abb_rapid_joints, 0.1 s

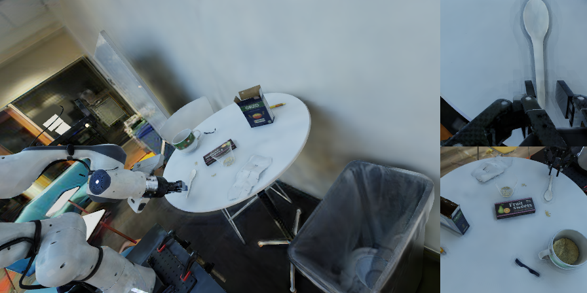R joints -13 -33 9 -175 75 155 77, 359 -11 38, 48 31 -82, 53 -84 -1, 28. Camera 226 -758 515, 40 77 -50, 60 -63 -50
MoveAbsJ [-12.6,-33.1,9.4,-175.4,74.5,154.9,76.6], vmax, fine, tool0;
g_MoveTo 27.8;

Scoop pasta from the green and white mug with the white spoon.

MoveAbsJ [-11.2,-27.8,8.5,-173.0,80.0,156.3,69.7], vmax, fine, tool0;
g_MoveTo 28.2;
